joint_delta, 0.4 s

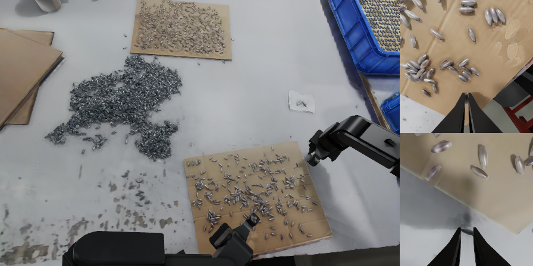R joints -70 29 94 -61 24 70 -17, 500 -240 24, -4 4 -100, 77 64 -1, 15. L joints 51 -42 -105 130 50 46 -70, 229 130 51, 7 -8 -99, -76 -65 0, 4. Camera 259 284 820, 39 -12 -91, -8 -99 10

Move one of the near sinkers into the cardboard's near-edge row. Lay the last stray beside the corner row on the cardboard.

R494499495498498503506493 L470473468525461515522496
